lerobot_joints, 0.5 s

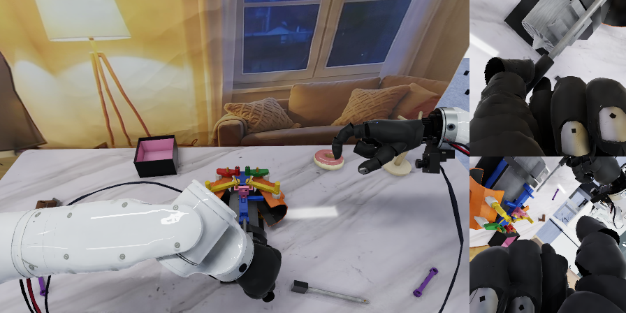R joints -43 -35 49 -66 40 -40 69, 457 -232 324, -54 67 -50, -83 -52 21, 42, tips -62 -105 192, -51 -158 205, -50 -116 104, -25 -109 113, -14 -106 108. L joints 28 -59 -4 -116 59 -45 -42, 310 -30 163, 24 26 -94, 2 -97 -26, 10, tips -14 126 204, -5 133 199, -23 116 122, -2 109 119, 11 106 111. Camera 88 -19 703, 71 2 -70, 1 -100 -2
{"right_j1.pos": -42.6, "right_j2.pos": -35.4, "right_j3.pos": 49.1, "right_j4.pos": -66.5, "right_j5.pos": 39.7, "right_j6.pos": -40.2, "right_j7.pos": 69.5, "right_grip.pos": 44, "right_thumb_x.pos": -62.4, "right_thumb_y.pos": -105.0, "right_thumb_z.pos": 191.7, "right_index_x.pos": -51.3, "right_index_y.pos": -158.0, "right_index_z.pos": 204.7, "right_middle_x.pos": -49.8, "right_middle_y.pos": -115.8, "right_middle_z.pos": 103.7, "right_ring_x.pos": -25.4, "right_ring_y.pos": -108.6, "right_ring_z.pos": 112.9, "right_little_x.pos": -14.0, "right_little_y.pos": -106.4, "right_little_z.pos": 107.5, "left_j1.pos": 28.1, "left_j2.pos": -58.6, "left_j3.pos": -4.1, "left_j4.pos": -116.0, "left_j5.pos": 58.9, "left_j6.pos": -45.3, "left_j7.pos": -42.0, "left_grip.pos": 11, "left_thumb_x.pos": -13.8, "left_thumb_y.pos": 126.0, "left_thumb_z.pos": 204.4, "left_index_x.pos": -4.8, "left_index_y.pos": 132.7, "left_index_z.pos": 199.4, "left_middle_x.pos": -23.3, "left_middle_y.pos": 116.2, "left_middle_z.pos": 121.6, "left_ring_x.pos": -2.4, "left_ring_y.pos": 109.3, "left_ring_z.pos": 119.1, "left_little_x.pos": 11.2, "left_little_y.pos": 105.9, "left_little_z.pos": 111.2}

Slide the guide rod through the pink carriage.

{"right_j1.pos": -42.6, "right_j2.pos": -35.4, "right_j3.pos": 49.1, "right_j4.pos": -66.5, "right_j5.pos": 39.7, "right_j6.pos": -40.2, "right_j7.pos": 69.5, "right_grip.pos": 47, "right_thumb_x.pos": -61.7, "right_thumb_y.pos": -105.5, "right_thumb_z.pos": 191.6, "right_index_x.pos": -50.8, "right_index_y.pos": -157.3, "right_index_z.pos": 204.5, "right_middle_x.pos": -49.8, "right_middle_y.pos": -115.8, "right_middle_z.pos": 103.7, "right_ring_x.pos": -25.4, "right_ring_y.pos": -108.7, "right_ring_z.pos": 112.8, "right_little_x.pos": -14.0, "right_little_y.pos": -106.4, "right_little_z.pos": 107.5, "left_j1.pos": 30.1, "left_j2.pos": -56.8, "left_j3.pos": -4.8, "left_j4.pos": -115.6, "left_j5.pos": 64.1, "left_j6.pos": -44.1, "left_j7.pos": -36.6, "left_grip.pos": 0, "left_thumb_x.pos": -13.9, "left_thumb_y.pos": 126.0, "left_thumb_z.pos": 204.4, "left_index_x.pos": -4.8, "left_index_y.pos": 132.8, "left_index_z.pos": 199.4, "left_middle_x.pos": -23.3, "left_middle_y.pos": 116.2, "left_middle_z.pos": 121.6, "left_ring_x.pos": -2.4, "left_ring_y.pos": 109.3, "left_ring_z.pos": 119.1, "left_little_x.pos": 11.3, "left_little_y.pos": 105.9, "left_little_z.pos": 111.3}
